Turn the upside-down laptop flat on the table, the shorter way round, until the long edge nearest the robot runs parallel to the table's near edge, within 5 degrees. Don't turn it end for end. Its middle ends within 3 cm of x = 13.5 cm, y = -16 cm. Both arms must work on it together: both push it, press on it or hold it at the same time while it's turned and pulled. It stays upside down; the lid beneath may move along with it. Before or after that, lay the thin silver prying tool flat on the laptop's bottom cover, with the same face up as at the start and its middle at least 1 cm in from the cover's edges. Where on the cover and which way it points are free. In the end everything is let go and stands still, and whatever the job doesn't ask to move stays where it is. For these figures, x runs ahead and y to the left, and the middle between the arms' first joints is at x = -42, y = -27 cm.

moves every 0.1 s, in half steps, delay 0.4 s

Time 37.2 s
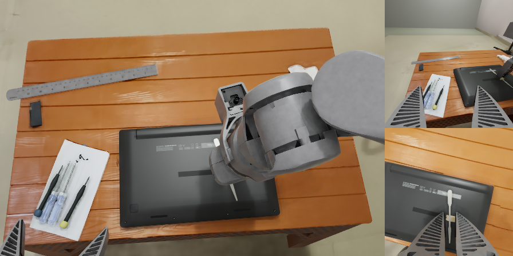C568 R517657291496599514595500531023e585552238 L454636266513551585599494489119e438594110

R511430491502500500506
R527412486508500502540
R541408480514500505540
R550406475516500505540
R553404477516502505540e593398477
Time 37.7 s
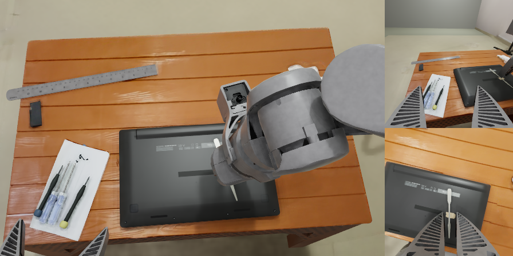C568 R518651289496599514595500531028e591547239 L454636266513551585599494489119e438594110

R545418483514502505540e572408472
R533428488512500505529
R516458495508500502514
R508484500504502500505
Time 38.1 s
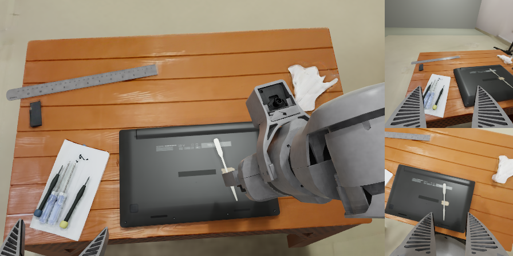C568 R527635282494597522595499531091e607532238 L454636266513551585599494489119e438594110

R506498504
R504500502
hold
hold
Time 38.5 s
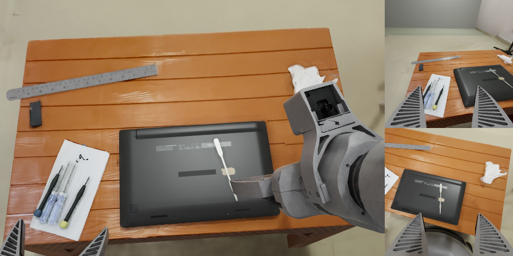C568 R531626280492596527595500531119e615523234 L454636266513551585599494489119e438594110

hold
hold
hold
hold
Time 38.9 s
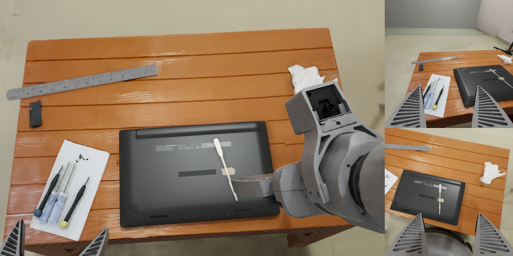C568 R531626280492596527595500530119e615522234 L454636266513551585599494489119e438594110

hold
hold
hold
hold
